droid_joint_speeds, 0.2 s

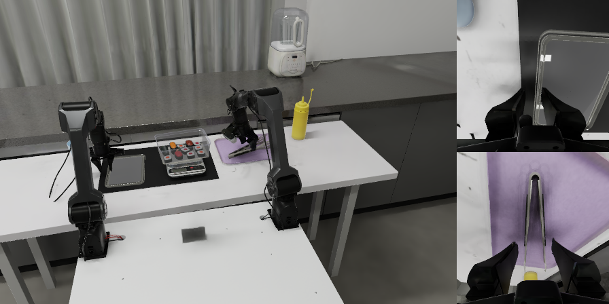R joints 9 115 -83 -20 58 -91, 414 -293 41, 12 -30 -95, 93 37 0, 61. L joints 2 113 -74 -3 53 3, 376 294 24, 5 0 -100, -2 -100 -1, 29. Camera -830 65 785, 84 -18 -52, -21 -98 0

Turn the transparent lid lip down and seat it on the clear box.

[0.06, -0.32, 0.02, 0.05, 0.00, 0.31, 0.38, 0.00, 0.02, -0.03, -0.02, 0.02, 0.04, 1.00]
